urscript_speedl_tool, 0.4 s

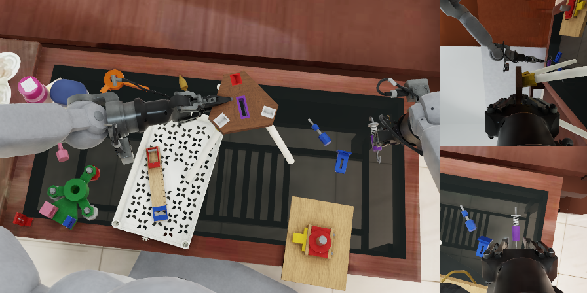R 393 1140 351, -4 99 12, 100 3 10, 34. L 15 946 382, 98 6 20, -6 100 -4, 12. Camera 1193, 0 96 29, 100 0 0

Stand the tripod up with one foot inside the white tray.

speedl(in_tool([0.000, 0.000, 0.000, 0.00, 0.00, 0.00]), a=5) # right
rq_move(158) # right
speedl(in_tool([0.000, 0.018, 0.001, 0.00, 0.00, 0.00]), a=5) # left
rq_move(255) # left
